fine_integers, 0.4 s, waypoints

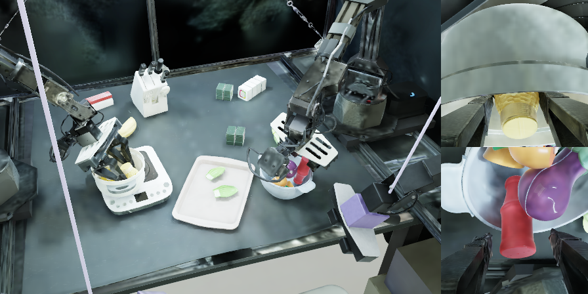R -172 -221 79, 29 -26 -92, 90 41 16, 46. L -76 166 64, -23 -43 -87, 89 -46 -1, 33. Camera -857 203 744, 74 -24 -62, -31 -95 0
-17214,-22087,7891,15184,22939,-786,4563,-7623,16592,6422,24051,14584,-6385,3325

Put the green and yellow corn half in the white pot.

-17391,-22372,7761,14990,22963,-817,4636,-7836,16647,6428,24036,14479,-6490,0
